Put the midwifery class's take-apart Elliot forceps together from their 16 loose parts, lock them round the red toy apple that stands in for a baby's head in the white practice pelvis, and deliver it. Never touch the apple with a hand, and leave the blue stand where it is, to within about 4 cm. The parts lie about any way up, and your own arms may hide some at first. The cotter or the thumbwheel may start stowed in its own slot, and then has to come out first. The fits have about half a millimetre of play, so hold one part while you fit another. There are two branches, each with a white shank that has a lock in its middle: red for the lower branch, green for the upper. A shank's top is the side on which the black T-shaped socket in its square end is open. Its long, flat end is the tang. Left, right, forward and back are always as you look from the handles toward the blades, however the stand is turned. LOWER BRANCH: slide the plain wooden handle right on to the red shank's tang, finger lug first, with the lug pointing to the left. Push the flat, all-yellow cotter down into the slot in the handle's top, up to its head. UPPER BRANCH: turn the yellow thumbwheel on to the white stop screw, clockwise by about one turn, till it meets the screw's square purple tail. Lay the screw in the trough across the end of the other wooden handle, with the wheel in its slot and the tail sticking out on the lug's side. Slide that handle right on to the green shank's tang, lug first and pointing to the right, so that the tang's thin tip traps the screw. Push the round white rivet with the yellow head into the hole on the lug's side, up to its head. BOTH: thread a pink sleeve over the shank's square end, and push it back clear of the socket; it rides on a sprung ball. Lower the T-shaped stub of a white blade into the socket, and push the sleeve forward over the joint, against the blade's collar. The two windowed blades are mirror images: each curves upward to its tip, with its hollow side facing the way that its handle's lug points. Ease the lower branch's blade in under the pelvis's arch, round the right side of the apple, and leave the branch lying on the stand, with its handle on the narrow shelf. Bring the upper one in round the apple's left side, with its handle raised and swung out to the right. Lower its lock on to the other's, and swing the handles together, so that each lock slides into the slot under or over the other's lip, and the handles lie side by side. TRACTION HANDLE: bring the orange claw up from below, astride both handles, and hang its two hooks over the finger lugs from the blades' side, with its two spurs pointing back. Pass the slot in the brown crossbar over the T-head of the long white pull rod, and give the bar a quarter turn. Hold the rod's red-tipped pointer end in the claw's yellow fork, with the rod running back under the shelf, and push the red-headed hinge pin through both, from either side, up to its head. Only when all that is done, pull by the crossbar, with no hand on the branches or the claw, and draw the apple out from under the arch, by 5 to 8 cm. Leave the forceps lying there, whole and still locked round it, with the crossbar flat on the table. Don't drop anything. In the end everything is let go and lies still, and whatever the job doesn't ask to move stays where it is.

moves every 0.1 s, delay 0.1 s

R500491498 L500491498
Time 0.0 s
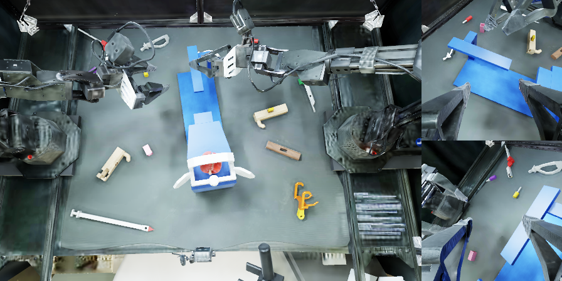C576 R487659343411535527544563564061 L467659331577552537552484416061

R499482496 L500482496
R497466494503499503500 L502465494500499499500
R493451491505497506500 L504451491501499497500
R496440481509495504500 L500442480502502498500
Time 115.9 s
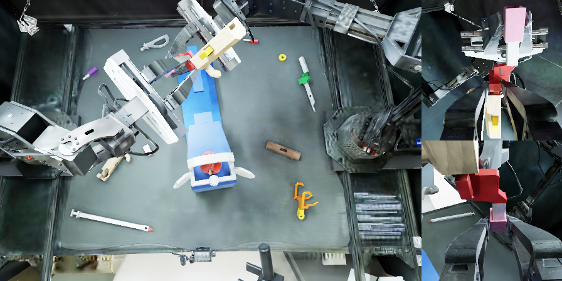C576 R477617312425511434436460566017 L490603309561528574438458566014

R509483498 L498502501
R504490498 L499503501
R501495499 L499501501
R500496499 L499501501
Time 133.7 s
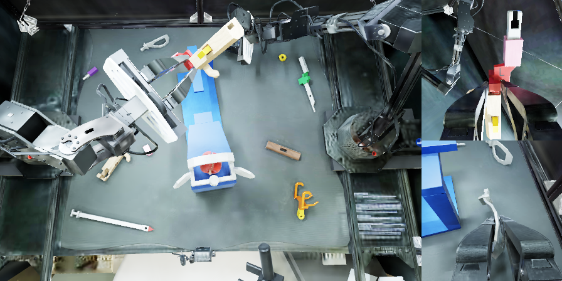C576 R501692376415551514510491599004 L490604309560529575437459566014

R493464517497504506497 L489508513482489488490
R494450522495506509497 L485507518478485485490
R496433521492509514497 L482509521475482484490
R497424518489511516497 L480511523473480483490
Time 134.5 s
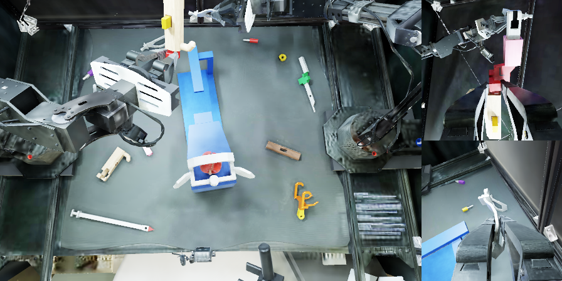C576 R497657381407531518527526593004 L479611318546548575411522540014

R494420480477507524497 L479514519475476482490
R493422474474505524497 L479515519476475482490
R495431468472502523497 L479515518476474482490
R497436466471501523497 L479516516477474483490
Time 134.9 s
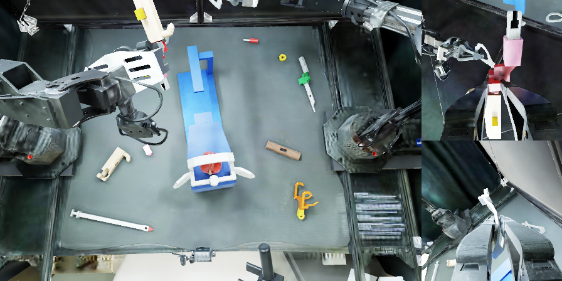C576 R495631374403511520522561576004 L472615324537560571414551503014

R498444466469499522497 L478515516477473483490
R499450465468498521497 L478516516478473483490
R500458467467497519497 L479516515479472483490
R500464467467495518497 L480516513479472484490
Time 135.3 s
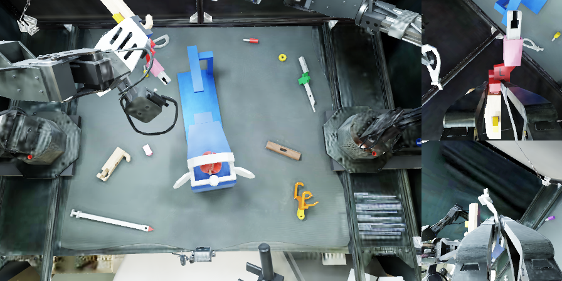C576 R494612362402493518501590544004 L465619329530570565434564461014

R500470469467494516497 L480515513479471484490
R499475469466493514497 L480515512479471484490
R498480470466492513497 L481514512481472485490
R497485471466491512497 L482512510482473486490
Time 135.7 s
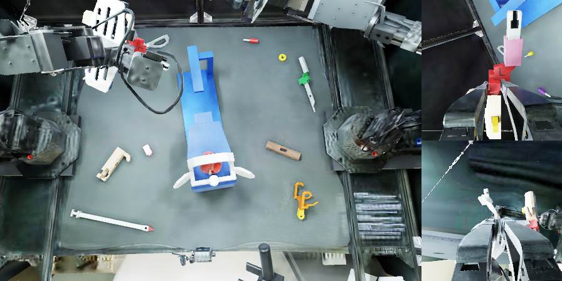C576 R494601349403480515479598496004 L457624333524579556473561425014

R495492473465490510497 L486511508485477488490
R494497473464490509497 L488510507487480490490
R492502474465490507497 L493508503492489495490
R491507474465489506497 L497506501496495498490
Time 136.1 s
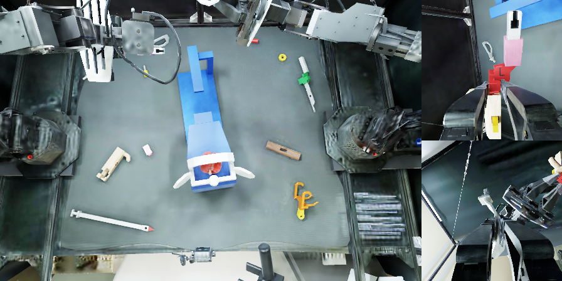C576 R492598341404476513472585456004 L453626335523584550498552414014

R488514473464489503497 L499505500
R486518474464489502497 L500504500
R483527474465489499497 L500500500
R481533473465489498497 L500497500499499498490
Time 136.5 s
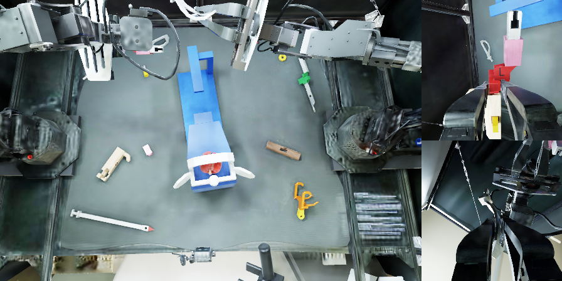C576 R488602331403477510478555419004 L452626335522584549501550414014

R482535476470490496497 L500497500
R484534479475492496497 L501498500
R493531493486496496497
R500526503494498498497
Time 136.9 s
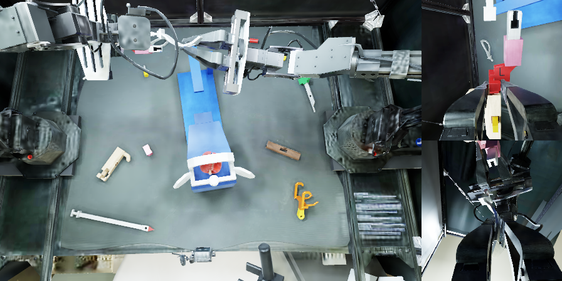C576 R483613321401484505491522403004 L452626335523584549501550414014

R502516507
R502510507
R501506505
R500505503
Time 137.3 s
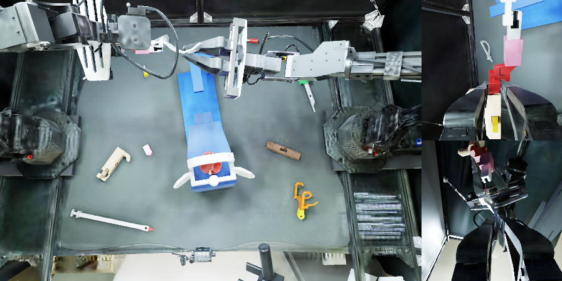C576 R483616322401484505492521403004 L452626335523584549502550413014

R499508503
R499511503499501498497
R499510504
R499506503
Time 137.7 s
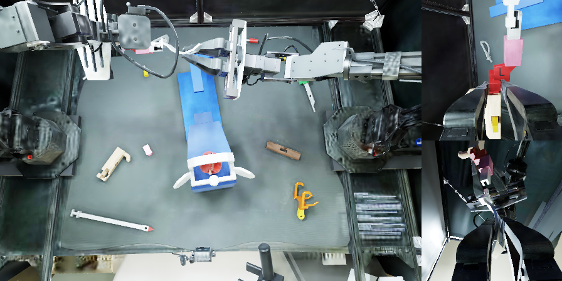C576 R483618323401484505492520402004 L452626335523584549502550413014

R499505503
R499505503
R499505502
R500504502
R500504502
R500504502
R500505502
R500504502
R500504502
R500504502
R500503502
R500504502
R500504502
R500504501
R500503502
R498505497501499500497 L499499498
R496507491500497501497 L497499496
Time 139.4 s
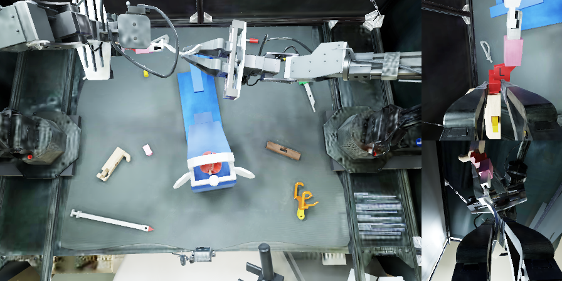C576 R483619323401485505492520402004 L452625335523584549502550413014

R497507492 L497499496
R498505494 L497498497
R500503500501500499497 L498499497
R501503505 L498498497
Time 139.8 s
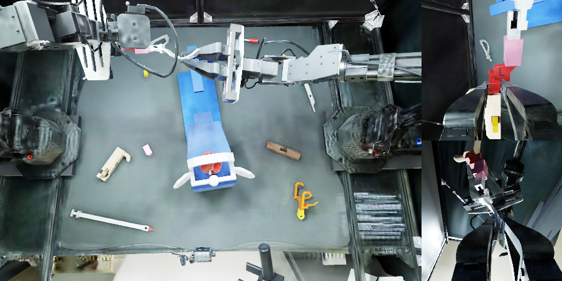C576 R482619321401484503493520402004 L452626335523584549503549413014

R501503504 L499498497
R501502505 L499498497
R501502504 L499498497
R501502504 L499498497
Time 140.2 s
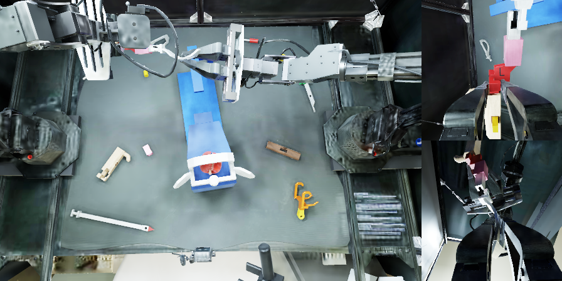C576 R482620321401484503494521402004 L452626335523584549503549413014

R500502503 L499498497
R500502503 L499498498
R500502503 L498498499
R500502503 L499498499
R500502503 L499498499
R500502503 L499498499
R500502503 L499498499
R501501502 L499498499
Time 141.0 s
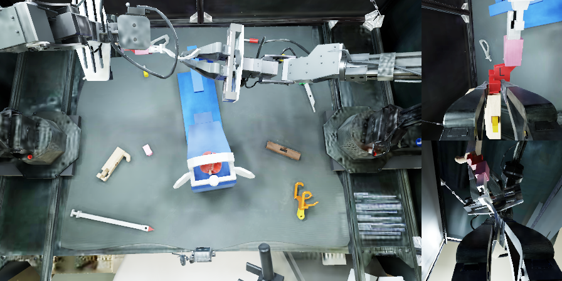C576 R482620322401485503494521402004 L452626334523584549503549413014

L498498499
L498498499
L499498499
hold
L499499499
R498496498499500501497 L499499499
R494493493499499502497 L499498499
R495493494 L499499499
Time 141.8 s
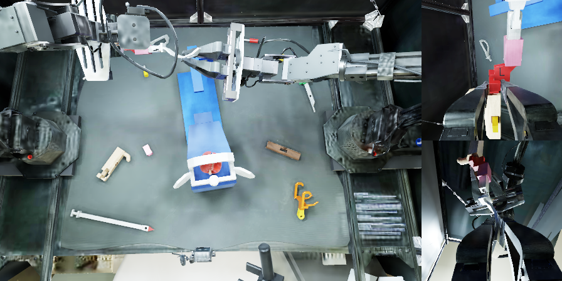C576 R482620322401485504493520402004 L452626334523584549503549413014

R495495494 L499499499
R498498498500500501497 L499499499
R501502501 L499498499
hold
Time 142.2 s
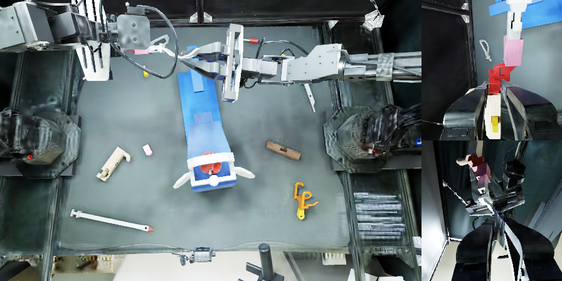C576 R482620322401484504493519402004 L452626334523584549503549413014

R500502500 L499498499
L499499499
L499499499
R499502500 L499499499
L499499499
hold
L499499499
L499499499
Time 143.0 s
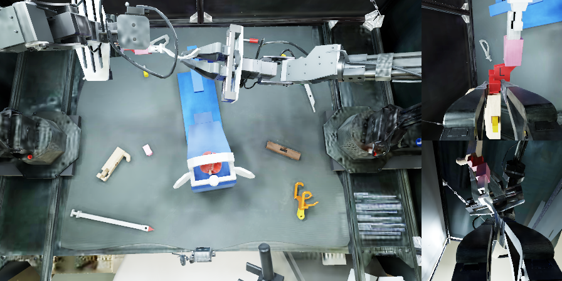C576 R482620322401483504493519402004 L452625334523584549503549413014

hold
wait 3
R501500501
R501500502
R501501503
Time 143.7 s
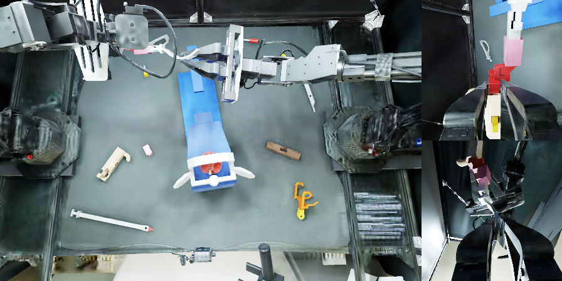C576 R482621322401484504493520402004 L452625334523584549503550413014

R502502503
R502503503
R502504503
R501504502
